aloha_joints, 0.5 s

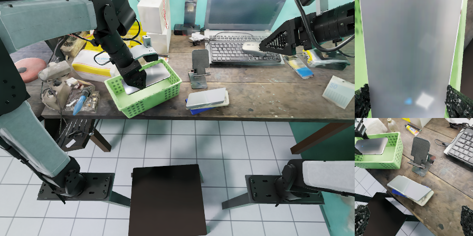R joints -5 74 82 -68 -38 -27, 294 -227 281, 45 59 -67, 61 -75 -25, 94. L joints -21 103 84 -62 12 37, 331 146 109, 7 -24 -97, -87 -50 6, 75. Camera -84 4 548, 51 1 -86, 1 -100 0
[-0.373, 1.797, 1.465, -1.077, 0.204, 0.647, 0.80, -0.084, 1.288, 1.430, -1.180, -0.670, -0.479, 1.00]

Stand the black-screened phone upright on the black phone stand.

[-0.289, 1.620, 1.389, -0.941, 0.625, 0.710, 0.68, -0.084, 1.288, 1.430, -1.181, -0.670, -0.479, 1.00]
